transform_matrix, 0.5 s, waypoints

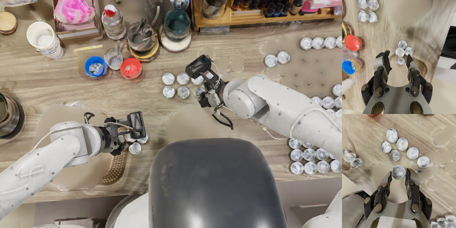R 396 -57 75, 20 44 -87, 61 -76 -24, 37. L 276 163 104, 20 -47 -86, -97 -21 -11, 42. Camera 139 39 1342, 16 0 -99, -1 -100 0
right matrix: 0.767 0.608 0.203 0.396 0.482 -0.756 0.442 -0.057 0.422 -0.241 -0.874 0.075; gripper: 0.037
left matrix: 0.128 -0.972 0.199 0.276 -0.858 -0.209 -0.469 0.163 0.497 -0.111 -0.861 0.104; gripper: 0.042

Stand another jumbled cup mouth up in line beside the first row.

right matrix: 0.735 0.615 0.285 0.398 0.524 -0.782 0.338 -0.059 0.431 -0.099 -0.897 0.055; gripper: 0.035
left matrix: 0.126 -0.983 0.131 0.276 -0.918 -0.165 -0.360 0.167 0.376 -0.075 -0.924 0.089
